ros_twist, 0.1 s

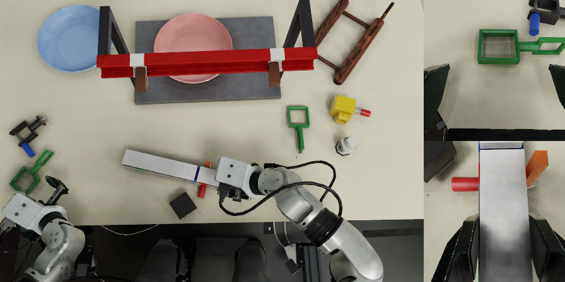R 282 -43 24, 15 65 -74, 98 -22 1, 38. L 234 359 44, 56 66 -50, 80 -59 11, 89. Camera 136 -21 830, 28 1 -96, 2 -100 0

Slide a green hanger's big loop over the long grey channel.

right_twist: {linear: {x: 0.000, y: 0.000, z: 0.000}, angular: {x: 0.00, y: 0.00, z: 0.00}}
right_gripper: {position: 0.000}
left_twist: {linear: {x: 0.000, y: 0.005, z: 0.000}, angular: {x: 0.02, y: 0.03, z: 0.06}}
left_gripper: {position: 0.090}
